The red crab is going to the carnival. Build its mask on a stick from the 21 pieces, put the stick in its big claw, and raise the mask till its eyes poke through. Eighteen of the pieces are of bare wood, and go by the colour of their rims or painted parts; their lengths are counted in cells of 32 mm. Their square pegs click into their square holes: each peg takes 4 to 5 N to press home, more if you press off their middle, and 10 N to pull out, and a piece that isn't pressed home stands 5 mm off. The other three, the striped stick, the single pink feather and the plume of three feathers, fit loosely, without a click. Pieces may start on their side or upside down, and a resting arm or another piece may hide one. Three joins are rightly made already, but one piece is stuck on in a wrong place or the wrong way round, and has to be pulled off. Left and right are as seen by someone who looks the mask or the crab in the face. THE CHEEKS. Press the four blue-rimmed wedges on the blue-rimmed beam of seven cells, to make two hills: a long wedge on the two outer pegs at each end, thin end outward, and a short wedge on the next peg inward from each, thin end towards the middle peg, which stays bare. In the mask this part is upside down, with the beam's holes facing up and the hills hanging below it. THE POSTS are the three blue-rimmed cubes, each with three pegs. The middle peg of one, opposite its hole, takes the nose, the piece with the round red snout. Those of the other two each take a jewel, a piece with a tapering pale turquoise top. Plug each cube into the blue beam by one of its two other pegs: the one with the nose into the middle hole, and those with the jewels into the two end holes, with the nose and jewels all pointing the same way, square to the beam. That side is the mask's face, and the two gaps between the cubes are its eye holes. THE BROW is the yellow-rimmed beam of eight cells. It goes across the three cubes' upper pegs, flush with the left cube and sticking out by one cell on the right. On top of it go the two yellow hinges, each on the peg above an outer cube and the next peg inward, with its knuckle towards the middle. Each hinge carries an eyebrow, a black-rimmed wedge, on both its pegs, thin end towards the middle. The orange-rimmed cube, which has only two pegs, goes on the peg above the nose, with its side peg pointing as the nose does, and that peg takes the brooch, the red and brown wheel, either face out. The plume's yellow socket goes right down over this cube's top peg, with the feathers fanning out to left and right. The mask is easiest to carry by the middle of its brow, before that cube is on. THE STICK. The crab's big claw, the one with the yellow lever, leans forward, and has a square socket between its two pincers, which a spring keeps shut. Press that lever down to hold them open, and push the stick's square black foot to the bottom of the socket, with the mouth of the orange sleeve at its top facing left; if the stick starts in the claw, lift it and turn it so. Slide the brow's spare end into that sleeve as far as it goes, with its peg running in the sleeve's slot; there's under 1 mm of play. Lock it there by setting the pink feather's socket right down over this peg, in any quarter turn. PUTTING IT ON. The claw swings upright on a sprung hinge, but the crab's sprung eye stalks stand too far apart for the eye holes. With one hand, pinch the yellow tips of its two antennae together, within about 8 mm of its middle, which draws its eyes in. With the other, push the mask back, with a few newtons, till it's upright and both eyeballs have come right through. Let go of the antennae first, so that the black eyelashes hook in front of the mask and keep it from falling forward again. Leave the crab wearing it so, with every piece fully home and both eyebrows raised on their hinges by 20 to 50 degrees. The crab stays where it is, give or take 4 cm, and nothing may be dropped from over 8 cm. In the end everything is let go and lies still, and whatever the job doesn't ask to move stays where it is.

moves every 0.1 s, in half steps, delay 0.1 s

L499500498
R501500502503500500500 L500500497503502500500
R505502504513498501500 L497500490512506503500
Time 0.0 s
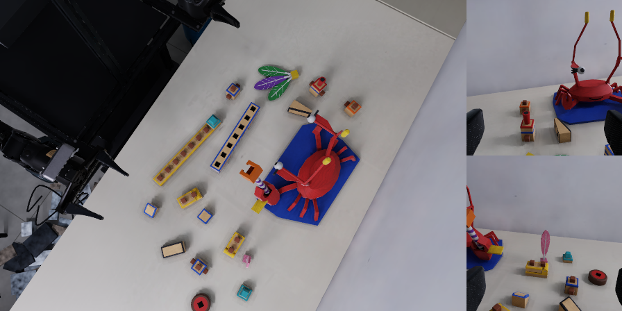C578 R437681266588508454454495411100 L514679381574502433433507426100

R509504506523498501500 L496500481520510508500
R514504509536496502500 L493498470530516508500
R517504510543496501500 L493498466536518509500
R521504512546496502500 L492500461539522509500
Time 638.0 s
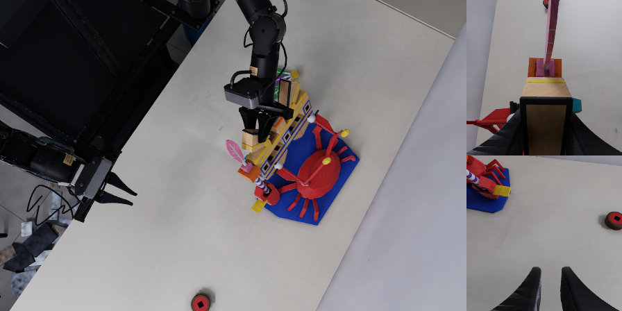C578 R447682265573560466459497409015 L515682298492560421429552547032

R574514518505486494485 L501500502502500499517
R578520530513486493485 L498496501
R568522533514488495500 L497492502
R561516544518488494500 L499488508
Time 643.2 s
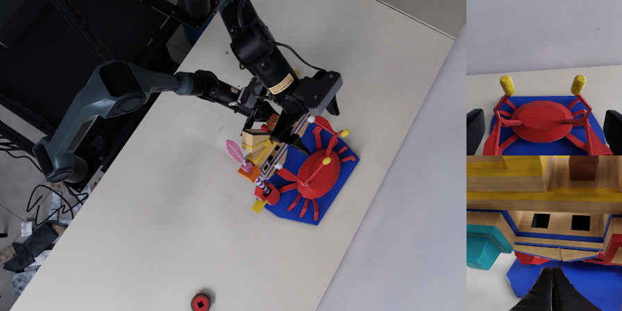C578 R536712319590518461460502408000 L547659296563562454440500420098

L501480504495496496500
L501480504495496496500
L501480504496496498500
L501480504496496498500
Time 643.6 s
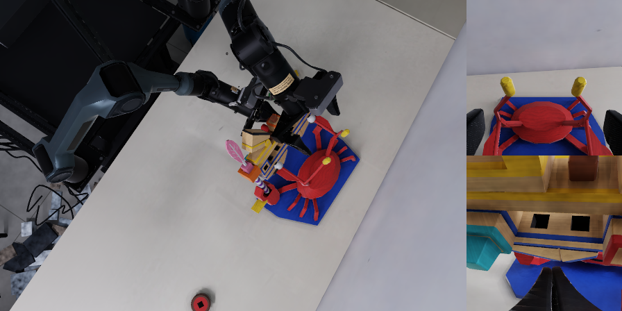C578 R536712319590518461460501408000 L547659296563562454441500420098

L501480504496496498500
L499482506496496498500
L499482506496496498500
L499482506495496496500
L499482506495496496500
L500482507496496498500
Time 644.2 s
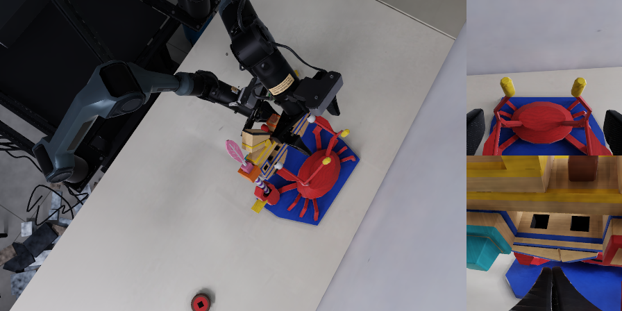C578 R537712319590518461460501408000 L547659296563562454441500419098

L501478504495498496500
L501478504495498496500
L504480502495498496500
L507484500495498496500
L515490494495498496500
L525498487495498496500
L529500482495498496500
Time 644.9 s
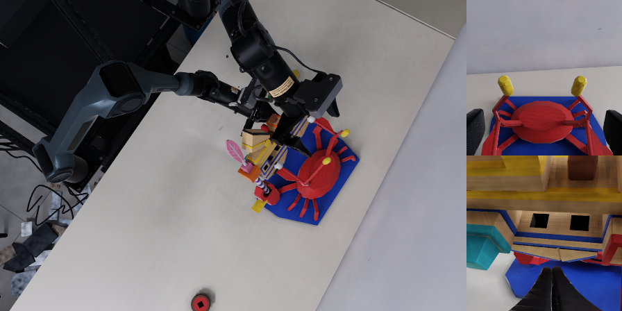C578 R536712319590518461460501408000 L548661294563563454441501419098

L532500482493498497500
L525492490492498496500
L523490491492498496500
L520488490492498496500
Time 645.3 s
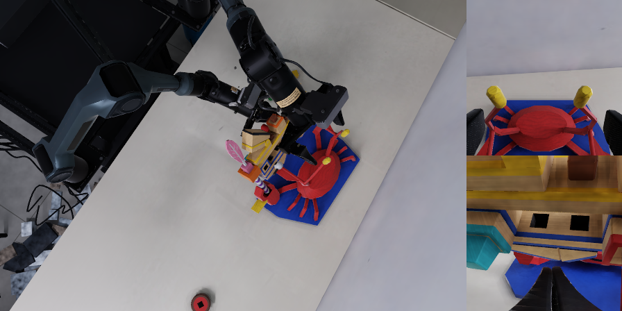C578 R536712319590518461460501408000 L551665292563563454441501419098

L520488490495496496500
L518486494495498496500
L516486496495498496500
L516486498493496497500
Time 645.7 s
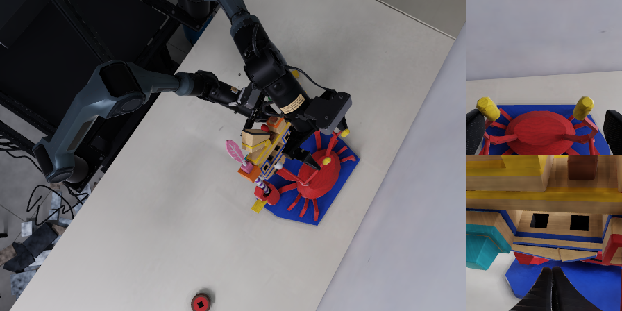C578 R536712319590518461460501408000 L554667289563562454441501420098

L518486497493496497500
L515484497493498497500
L513482498493498497500
L510478500493498497500
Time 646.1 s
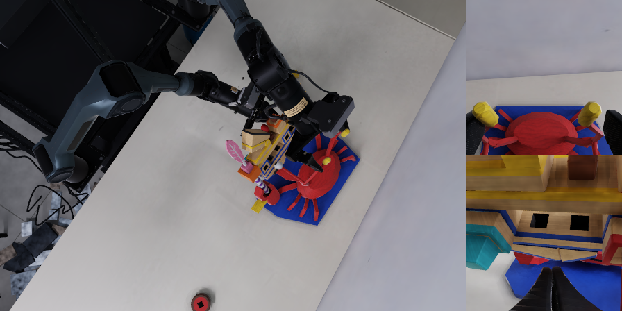C578 R536712319590518461460501408000 L555668289563563454441501419098

L508476501492498496500
L507474503492498496500
L507476503493498497500
L506476505495496496460
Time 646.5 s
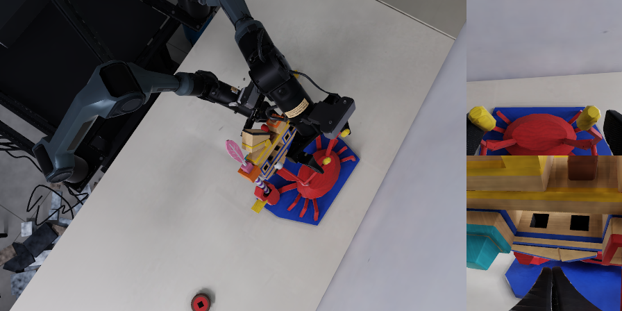C578 R536712319590518461460501408000 L555668288563562454440501420098

L506476505495496496460
L506478505495496496460
L505476504495498496460
L505476504495498496469
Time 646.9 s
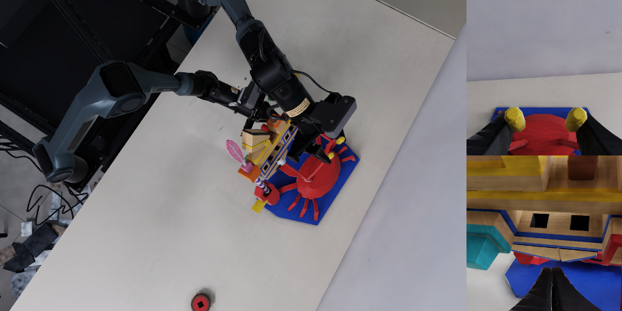C578 R536712319590518461460501408000 L556668288563562454441501419036

L505476504495498496485
L505476504495498496500
L505476504495498496500
L505476504495498496500
